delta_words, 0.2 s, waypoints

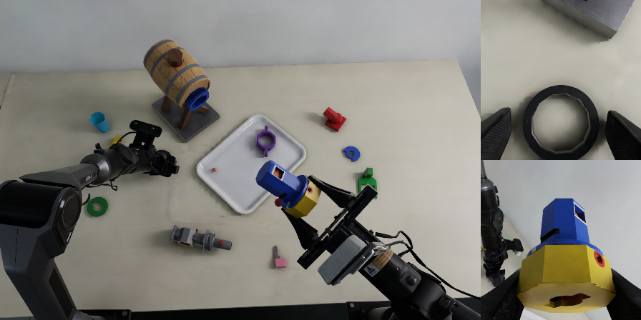R 98 531 193, -72 -5 69, 60 -55 58, 62. L -222 842 416, 17 87 46, 94 -1 -34, 79. Camera 857, 0 90 44, 100 0 0

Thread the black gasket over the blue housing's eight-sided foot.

R right 0 tipaway 0 close 12 L right 1 up 2 cw 1 tipleft 1 open 1
